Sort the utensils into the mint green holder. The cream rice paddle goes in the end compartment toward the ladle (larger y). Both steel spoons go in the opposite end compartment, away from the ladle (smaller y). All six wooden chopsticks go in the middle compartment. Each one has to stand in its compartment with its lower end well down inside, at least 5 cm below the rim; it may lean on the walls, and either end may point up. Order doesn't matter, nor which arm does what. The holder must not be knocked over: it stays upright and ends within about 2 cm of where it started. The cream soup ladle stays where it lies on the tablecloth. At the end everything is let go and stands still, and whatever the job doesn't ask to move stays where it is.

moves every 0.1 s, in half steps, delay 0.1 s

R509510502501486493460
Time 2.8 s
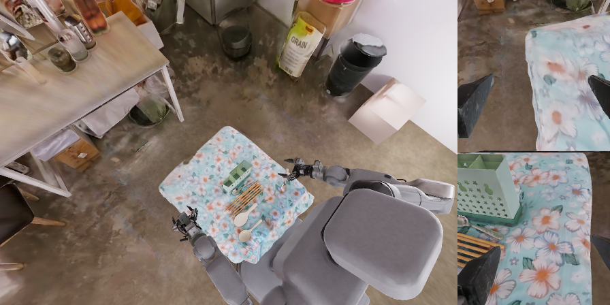C567 R568810362427557538546499589089e688714298 L432814299447560560577505564088e527767184

R516520503505470486460
R523526513507464480460
R525526511506466481470
R523524510505466483481
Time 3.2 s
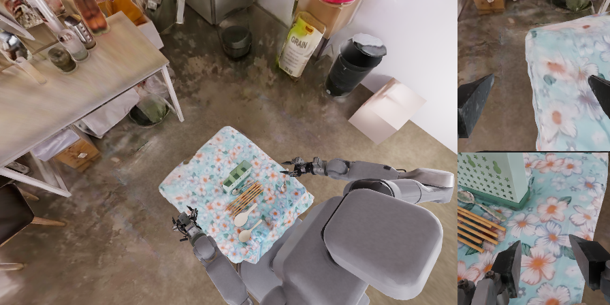C567 R570814362427564525527494596045e688710308 L432814299447560560577505564088e527767184

R523524510505464483490
R522524511506464484500
R521522513506464484500
R520522510506464484500
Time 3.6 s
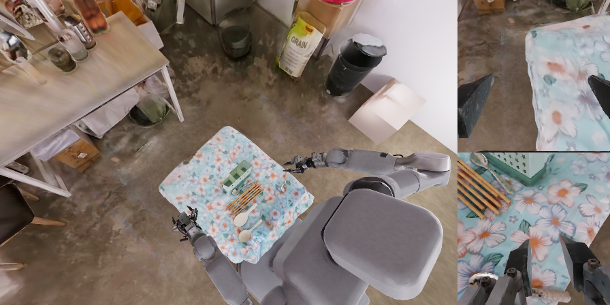C567 R574818363430571508501489599032e685705322 L432814299447560560577505564088e527767184

R519522509506462484500
R519522509505464486500
R519522512505464486500
R520522510505462486500
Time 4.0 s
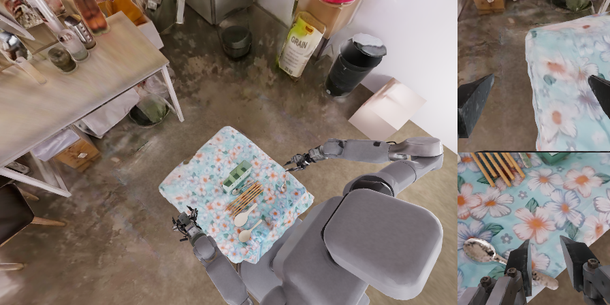C567 R578823363438578493474487596031e680701335 L432814299447560560577505564088e527767184

R518522510506462487500
R516522509506464487500
R515520508506464487500
R512518511506464487500
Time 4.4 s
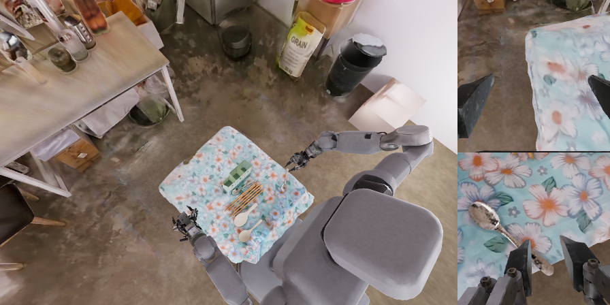C567 R582828364450584481447488584031e673700345 L432814299447560560577505564088e527767184

R508518512506464490500
R502518510505464491500
R502520507505464491500
R496518507507466492500
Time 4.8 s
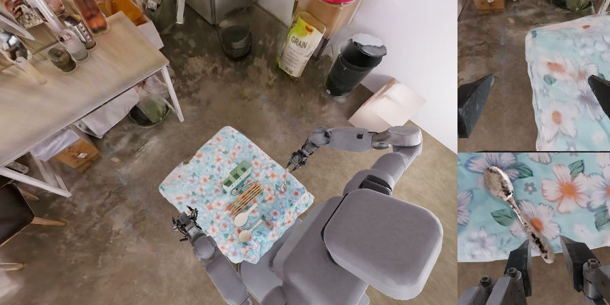C567 R586832364464589472425491566031e669706348 L432814299447560560577505564088e527767184

R496516505507470492500
R495510503504480495500
R496510502504480495500
R502514501505474494500
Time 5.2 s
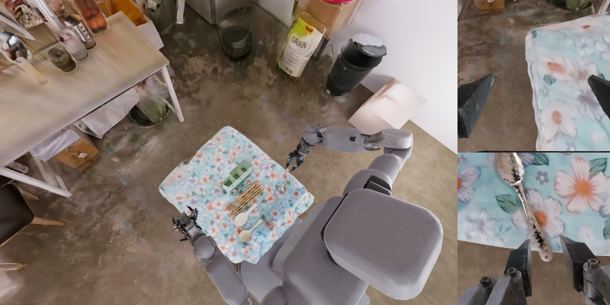C567 R586835365475592470413493549031e665714348 L432814299447560560577505564088e527767184

R496512499504476495500
R496510499505474494500
R499510502507466492500
R493504499505478497500
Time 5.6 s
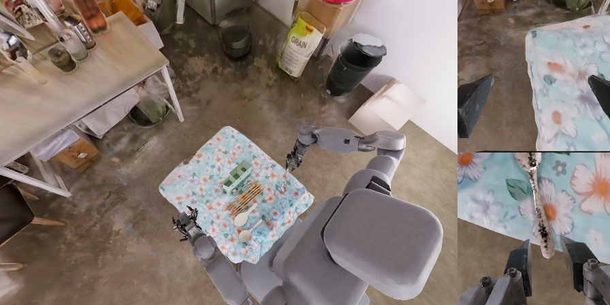C567 R587838365486594470405496531031e662718349 L432814299447560560577505564088e527767184

R490500499
hold
hold
hold
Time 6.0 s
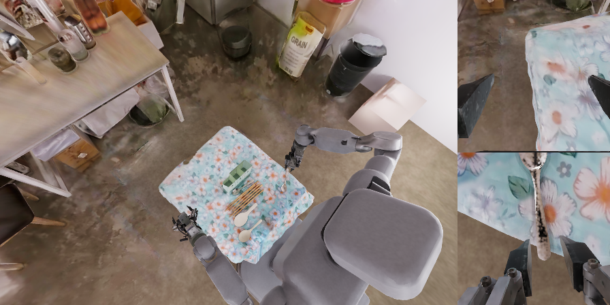C567 R586838365489595471403496525031e661721349 L432814299447560560577505564088e527767184

R499524492
R499546486
R497542482
R498524490
R497512500
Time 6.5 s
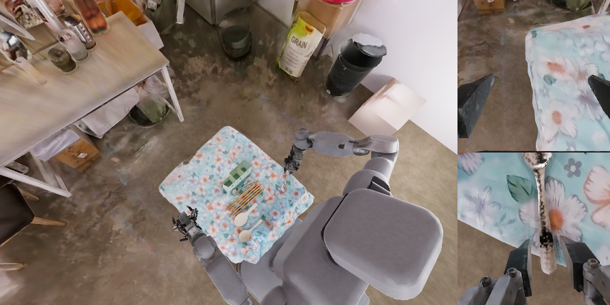C567 R586845362489595471403496525031e659725348 L432814299447560560577505564088e527767184

R498508499
R498506499499502502469
R500508497497502500469
R504506498498500499479
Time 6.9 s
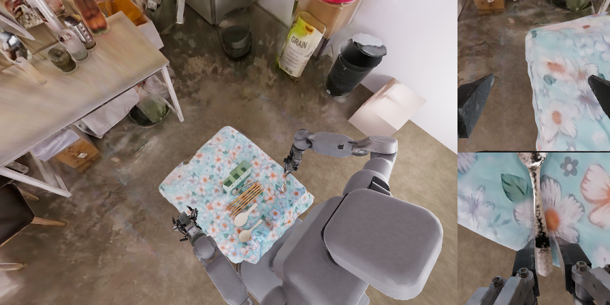C567 R585846363488595471403495525017e659726347 L432814299447560560577505564088e527767184

R504504498498500499489
R503498497500500500489
R503492497500500500489
R501452498
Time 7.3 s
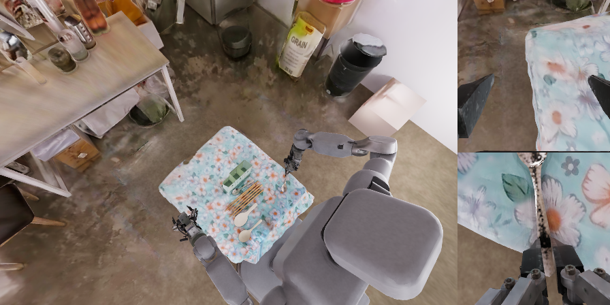C567 R586846362488595470403496525012e659725348 L432814299447560560577505564088e527767184

R499412502
R499436507
R502478504
R504500495
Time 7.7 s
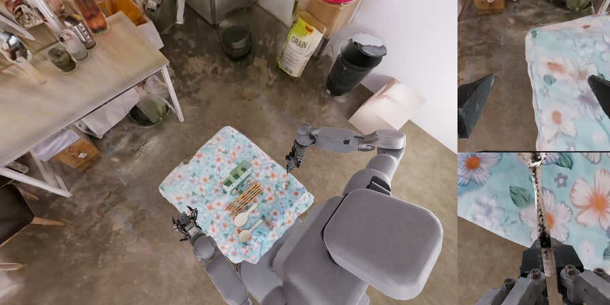C567 R585834363488595471403495525012e662717350 L432814299447560560577505564088e527767184

hold
hold
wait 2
R486482504509488505490
R471462509516476512490
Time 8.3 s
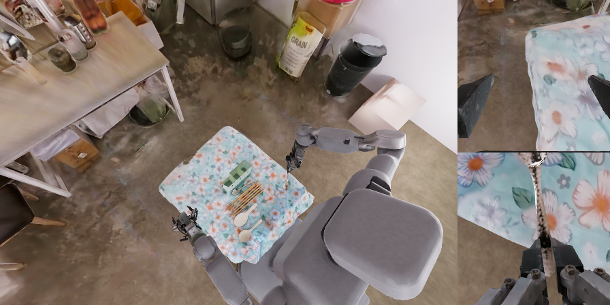C567 R586834362488595471403495524012e663716350 L432814299447560560577505564088e527767184

R451448513520472517490
R443446516521472519490
R432442517523472520490
R426438520523474520490
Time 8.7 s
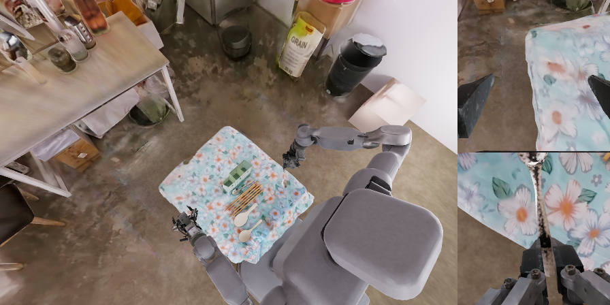C567 R576825366482597483402482503012e664710352 L432814299447560560577505564088e527767184

R418434521523476520490
R412432524524478521490
R406430522526478522490
R408428523526480522490
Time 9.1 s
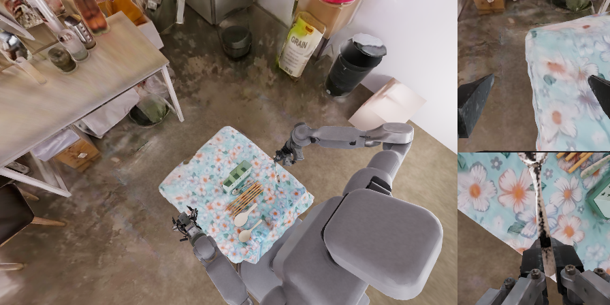C567 R561813371471596495406470483012e663708353 L432814299447560560577505564088e527767184

R406426519527482524490
R408426517528482522490
R413428508528482522490
R414430507528484522490
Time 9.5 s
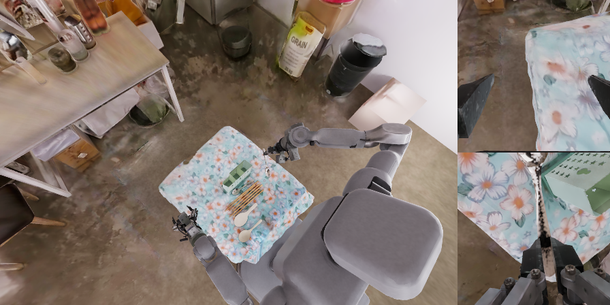C567 R544799375457590510415463464012e662710353 L432814299447560560577505564088e527767184

R424434502530486521490
R426436496530486521490
R438444488529486518490
R444448485529488518490
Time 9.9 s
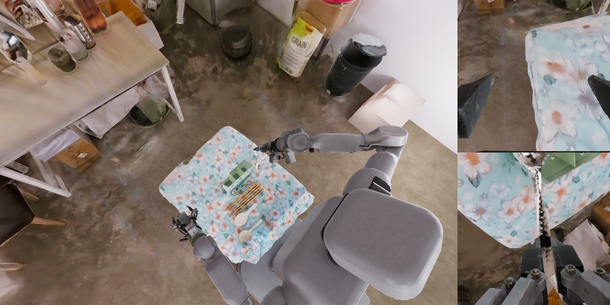C567 R530786377443579524424462447012e661714353 L432814299447560560577505564088e527767184

R453456480531490516490
R459464477531490516490
R468476469531490514490
R475484468532490512490
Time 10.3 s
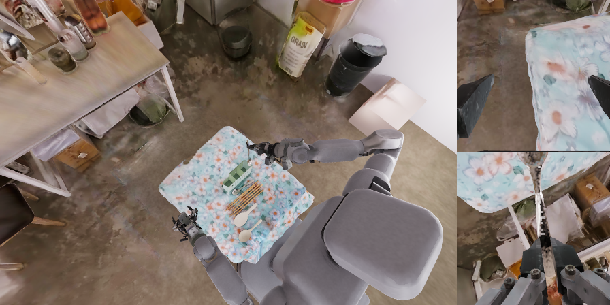C567 R520776376433563538433469433012e660719351 L432814299447560560577505564088e527767184

R484496464530490511490
R492504466525492508490
R498510472516496506490
R499512477513496503490
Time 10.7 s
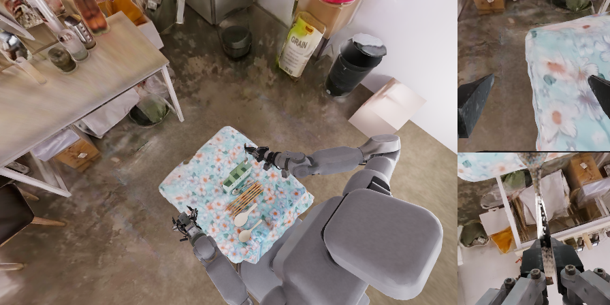C567 R517774372426548547439480424012e661723348 L432814299447560560577505564088e527767184

R500514482513498503490
R502516486516498503490
R503518484514498502490
R505518488510498501490
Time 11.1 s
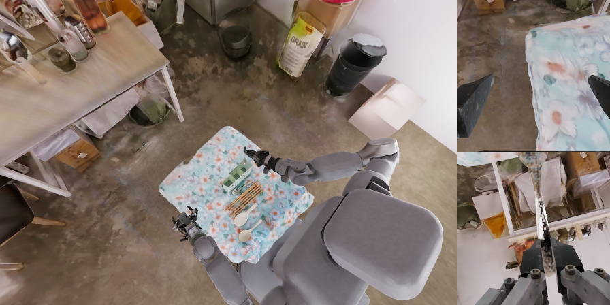C567 R517774369423539551441487420012e661726345 L432814299447560560577505564088e527767184

R504512493
R503508497
hold
hold
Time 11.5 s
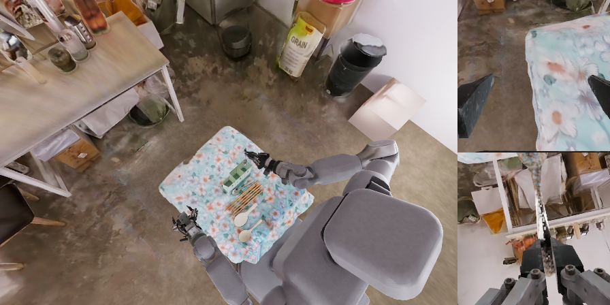C567 R517776368423538551441490420012e661727344 L432814299447560560577505564088e527767184

R501532498502500501490
R503562500503500503490
R507566498
R504566501
R499566504
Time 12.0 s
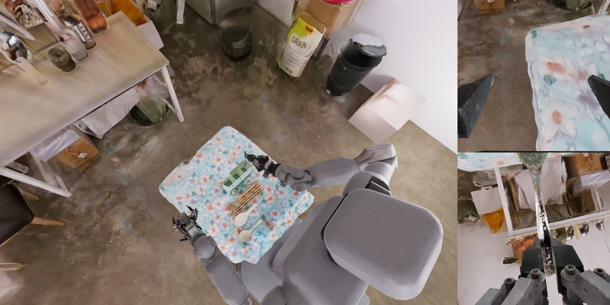C567 R518785368422536552442490419012e661731341 L432814299447560560577505564088e527767184

R503576505
R502546504
R499540504
R496536505
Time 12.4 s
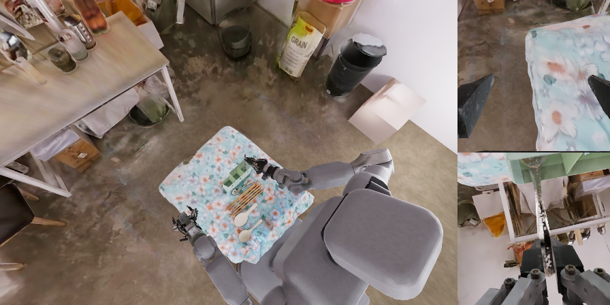C567 R518797368422536552442490420012e659736338 L432814299447560560577505564088e527767184

R500542503
R500532503
R499526504
R499520504
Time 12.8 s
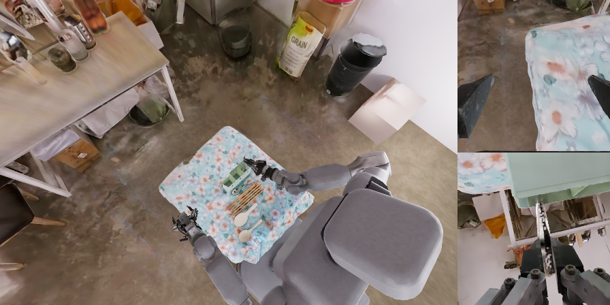C567 R518803369422536552441490420012e658739336 L432814299447560560577505564088e527767184

R497518503
R497516500
R499510502
R499510502
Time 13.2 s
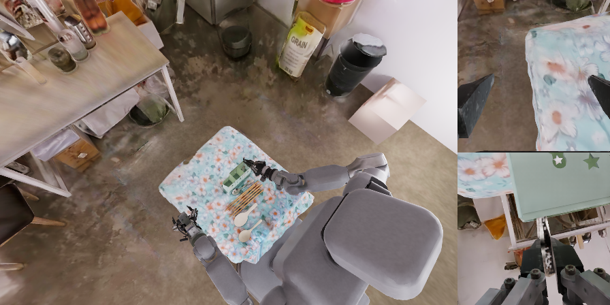C567 R518807369423536552441490420012e657740335 L432814299447560560577505564088e527767184

R497512500
R498508499
R500502500502500501515
R500500500502500501515
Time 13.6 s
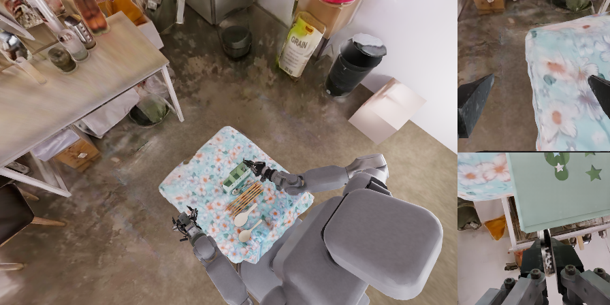C567 R517808369422536552441490420012e656741335 L432814299447560560577505564088e527767184

R501504498500500500513
R501502498500500500505
hold
hold
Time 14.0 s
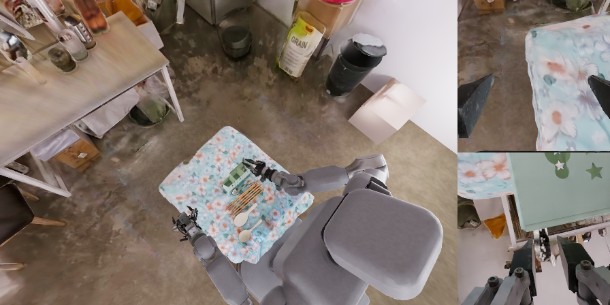C567 R518808369422535552441490420025e657741334 L432814299447560560577505564088e527767184

hold
R520486483494504500500
R542470468489508501500
R540466463478512504500
R529472470469518508500
R521480476468520509500
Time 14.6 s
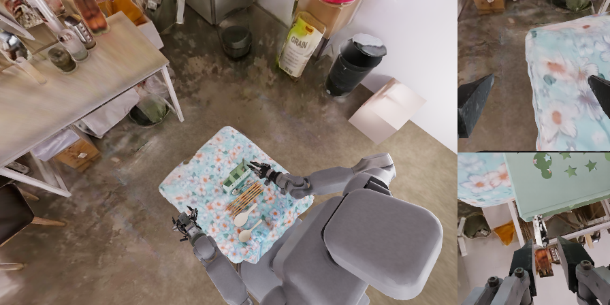C567 R524805363426541553436480426025e661737333 L432814299447560560577505564088e527767184

R518486476468518509500
R517496480468518509500
R515500483468516509500
R512508484466516508500
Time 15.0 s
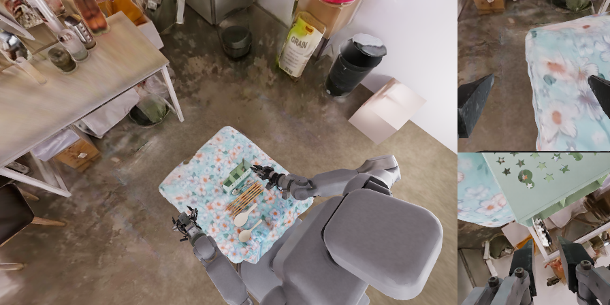C567 R528804358430549552429460443025e664736331 L432814299447560560577505564088e527767184

R510510485468516506500
R509514487468516506500
R506516487466514508500
R505518491466514508500
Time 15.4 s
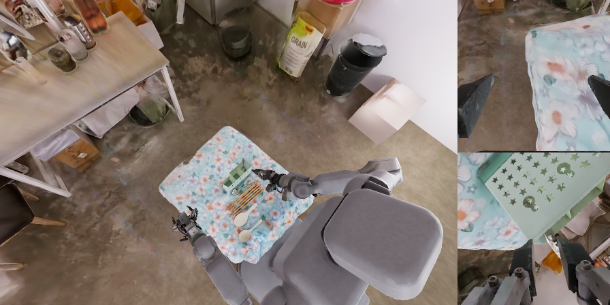C567 R531807355434559546425445464025e666736328 L432814299447560560577505564088e527767184

R507520492466514508500
R505524494468514506500
R507528495466514505500
R504528498465514504500
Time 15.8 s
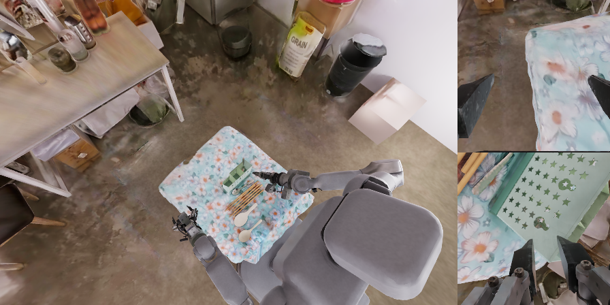C567 R532812352435567537426435487025e667736326 L432814299447560560577505564088e527767184

R504528501466512505500
R502528501466512505500
R503532503466512502500
R502528504466512502500
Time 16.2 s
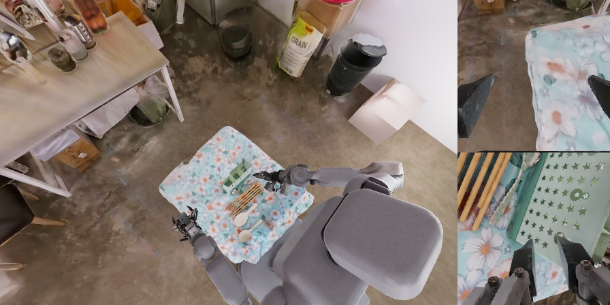C567 R533819349436573523427432511025e667737325 L432814299447560560577505564088e527767184

R501526508466512502500
R499528507466512502500
R498528509466512502500
R496528507465512501500
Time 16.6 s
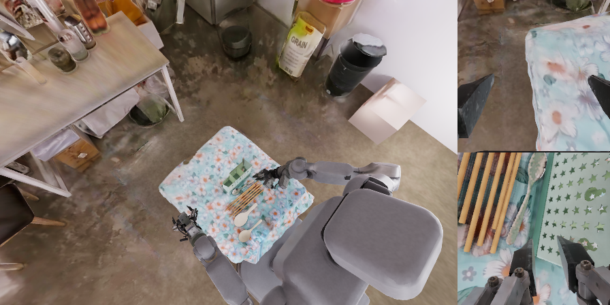C567 R533825348436576508430437535025e665740324 L432814299447560560577505564088e527767184

R495526509465512501500
R492524509466512499500
R492524509466510499500
R489520509466510499500
